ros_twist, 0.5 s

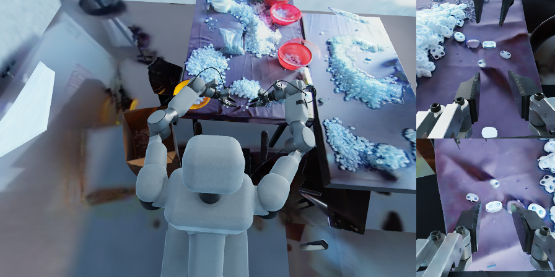R 682 -225 42, 15 65 -74, 97 -23 -1, 34. L 674 -123 42, 8 -79 -61, -100 -9 0, 29. Camera -180 2 1174, 46 2 -89, 7 -100 1

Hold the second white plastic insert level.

right_twist: {linear: {x: 0.000, y: 0.001, z: 0.000}, angular: {x: 0.00, y: 0.00, z: 0.00}}
right_gripper: {position: 0.034}
left_twist: {linear: {x: -0.025, y: -0.060, z: -0.004}, angular: {x: 0.00, y: 0.00, z: 0.00}}
left_gripper: {position: 0.029}
